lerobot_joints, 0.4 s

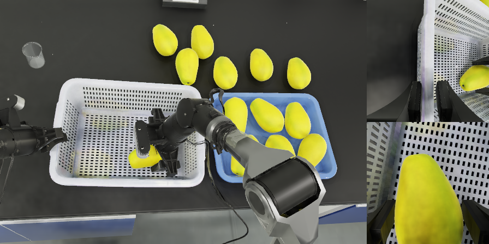R joints 26 112 -66 28 49 -94, 295 -74 43, -4 35 -94, 98 20 3, 66. L joints -7 87 -40 -59 35 34, 302 150 105, 39 -54 -75, -3 -82 57, 15. Camera -3 -1 859, 42 -17 -89, -6 -99 16
{"right_j1.pos": 25.6, "right_j2.pos": 111.8, "right_j3.pos": -66.5, "right_j4.pos": 28.5, "right_j5.pos": 49.0, "right_j6.pos": -93.7, "right_grip.pos": 68, "left_j1.pos": -6.5, "left_j2.pos": 86.9, "left_j3.pos": -39.9, "left_j4.pos": -59.5, "left_j5.pos": 34.8, "left_j6.pos": 33.9, "left_grip.pos": 15}

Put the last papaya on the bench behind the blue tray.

{"right_j1.pos": 21.8, "right_j2.pos": 102.5, "right_j3.pos": -74.3, "right_j4.pos": 22.4, "right_j5.pos": 61.4, "right_j6.pos": -75.7, "right_grip.pos": 49, "left_j1.pos": -6.5, "left_j2.pos": 87.3, "left_j3.pos": -39.8, "left_j4.pos": -58.6, "left_j5.pos": 34.8, "left_j6.pos": 33.5, "left_grip.pos": 0}
